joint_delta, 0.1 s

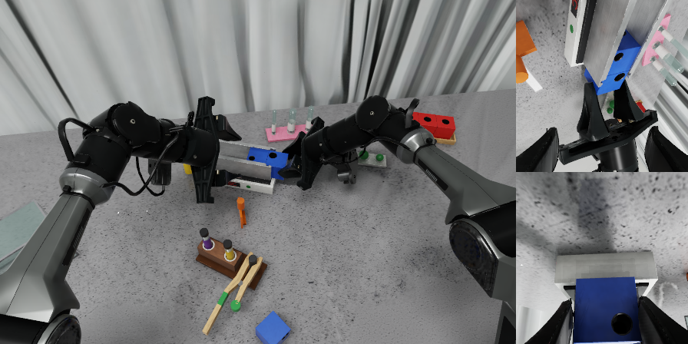R joints 8 120 -100 42 56 102, 469 -73 58, 24 60 -76, -93 37 -1, 40. L joints -19 107 -102 -38 60 -83, 423 38 156, 32 -60 -73, 88 -10 47, 59. Camera 8 50 657, 60 -8 -80, -14 -99 0

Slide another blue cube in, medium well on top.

R510516473490505518460 L500500500500500500501
